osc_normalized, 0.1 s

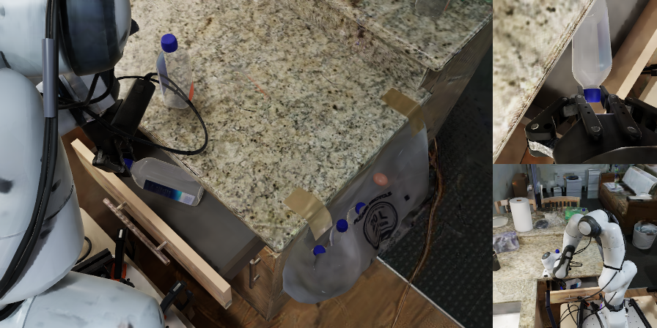R 260 302 -46, 2 -29 -96, -83 -54 14, 31. Camera 63 -240 854, 36 35 -86, 70 -72 0

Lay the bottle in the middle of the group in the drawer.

[0.016, 0.000, -0.025, -0.049, -0.004, 0.097, 1.00]
